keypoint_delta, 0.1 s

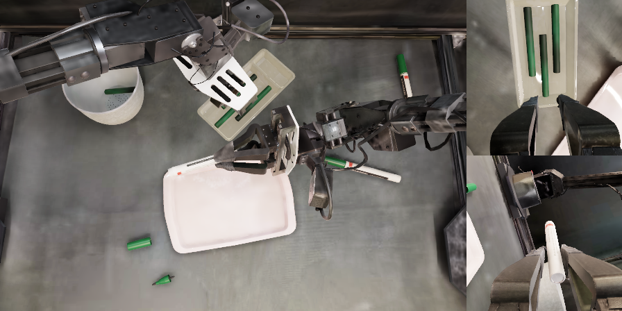R -10 575 140, -95 -4 -31, -5 -97 25, 13. L -11 616 257, 22 98 4, 71 -13 -69, 18. Camera 703, 1 97 25, 100 -1 0

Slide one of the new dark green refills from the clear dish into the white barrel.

R500500500500488503501513497 L497520503496502502501501495
